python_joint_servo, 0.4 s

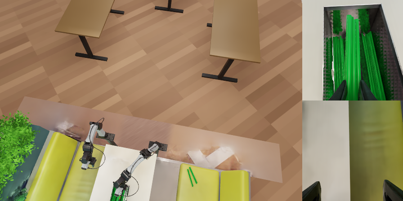R joints 5 84 95 -67 2 4, 356 -289 569, 57 0 -82, 0 -100 0, 68. L joints -32 129 125 -43 -17 -21, 530 36 474, 71 -10 -70, -9 -99 5, 15. Camera 407 311 2421, -41 -8 -91, -19 98 0
right.servo_j([0.080, 1.460, 1.666, -1.173, 0.043, 0.069])
right.gripper.move(0.068)
left.servo_j([-0.556, 2.250, 2.187, -0.757, -0.298, -0.369])
left.gripper.move(0.015)

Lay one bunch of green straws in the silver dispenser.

left.servo_j([-0.602, 2.486, 2.632, -0.974, -0.427, -0.385])
left.gripper.move(0.014)
